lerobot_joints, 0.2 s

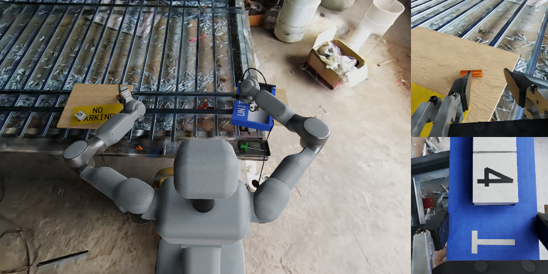R joints 35 50 -69 80 149 -32 63, 682 -223 158, 43 -8 -90, -19 -98 0, 86. L joints -8 -34 52 -82 -103 5 -56, 720 491 155, 73 47 -49, 54 -84 0, 43. Camera -197 8 1206, 51 -1 -86, 2 -100 3
{"right_j1.pos": 34.8, "right_j2.pos": 49.6, "right_j3.pos": -69.3, "right_j4.pos": 79.8, "right_j5.pos": 148.5, "right_j6.pos": -31.5, "right_j7.pos": 63.3, "right_grip.pos": 86, "left_j1.pos": -8.5, "left_j2.pos": -33.8, "left_j3.pos": 51.5, "left_j4.pos": -81.9, "left_j5.pos": -103.1, "left_j6.pos": 4.8, "left_j7.pos": -56.5, "left_grip.pos": 43}

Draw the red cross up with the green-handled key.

{"right_j1.pos": 35.3, "right_j2.pos": 48.9, "right_j3.pos": -69.2, "right_j4.pos": 81.0, "right_j5.pos": 145.1, "right_j6.pos": -35.6, "right_j7.pos": 59.5, "right_grip.pos": 45, "left_j1.pos": -8.5, "left_j2.pos": -29.8, "left_j3.pos": 51.3, "left_j4.pos": -84.7, "left_j5.pos": -104.3, "left_j6.pos": 6.8, "left_j7.pos": -53.9, "left_grip.pos": 44}
